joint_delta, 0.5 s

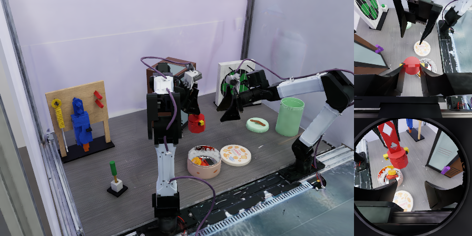R joints 17 71 41 3 -46 -17, 291 -96 181, 38 87 -31, 91 -41 -4, 87. L joints -25 91 83 -43 55 45, 291 35 241, -2 -90 -44, -100 2 2, 38. Camera -624 606 853, 75 -40 -52, -47 -88 0

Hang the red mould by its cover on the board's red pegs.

R540564800033871534460 L673334352657304270462
